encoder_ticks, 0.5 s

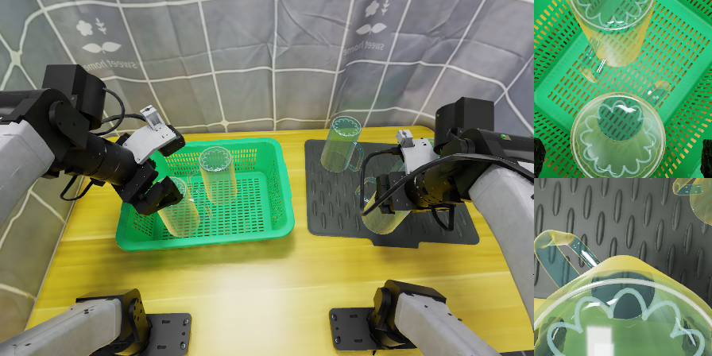R joints -13 55 47 -61 -4 -14, 204 -267 140, 37 -2 -93, 2 -100 3, 71. L joints 3 63 58 -66 22 48, 227 178 175, 31 -36 -88, -76 -65 1, 94. Camera -67 3 592, 59 -3 -81, -3 -100 2
1900,2670,2588,1352,2007,1884,71,2083,2770,2705,1300,2304,2590,94

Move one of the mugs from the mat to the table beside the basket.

2006,2500,2541,1179,1941,1722,65,2083,2770,2705,1300,2304,2590,94
